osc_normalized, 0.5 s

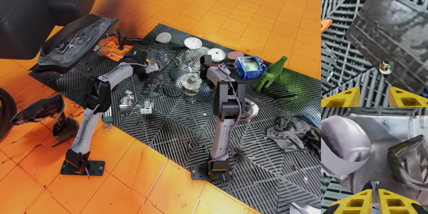R 496 -378 84, 35 -58 -74, -89 -46 -6, 6. L 565 54 61, 54 -19 -82, -78 -48 -40, 29. Camera -173 -49 848, 54 0 -84, 3 -100 2

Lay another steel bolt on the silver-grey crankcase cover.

[0.000, -0.011, -0.046, -0.001, 0.004, -0.011, 1.00, 0.007, -0.024, -0.016, 0.012, -0.006, -0.033, 0.41]
